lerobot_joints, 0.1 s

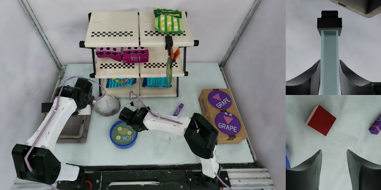R joints 59 114 84 -51 40 36, 277 -30 72, 62 -21 -75, 18 -90 40, 43. L joints -11 81 75 -77 -46 68, 260 404 242, 21 69 -69, -92 -9 -37, 28. Camera -129 18 925, 56 -2 -83, -2 -100 1
{"right_j1.pos": 58.6, "right_j2.pos": 113.6, "right_j3.pos": 84.1, "right_j4.pos": -50.7, "right_j5.pos": 40.2, "right_j6.pos": 36.5, "right_grip.pos": 52, "left_j1.pos": -11.5, "left_j2.pos": 81.1, "left_j3.pos": 74.7, "left_j4.pos": -77.3, "left_j5.pos": -46.0, "left_j6.pos": 68.1, "left_grip.pos": 33}

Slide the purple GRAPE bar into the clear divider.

{"right_j1.pos": 57.1, "right_j2.pos": 110.0, "right_j3.pos": 82.1, "right_j4.pos": -49.8, "right_j5.pos": 36.5, "right_j6.pos": 19.1, "right_grip.pos": 52, "left_j1.pos": -11.6, "left_j2.pos": 80.7, "left_j3.pos": 74.1, "left_j4.pos": -77.3, "left_j5.pos": -46.3, "left_j6.pos": 67.7, "left_grip.pos": 0}
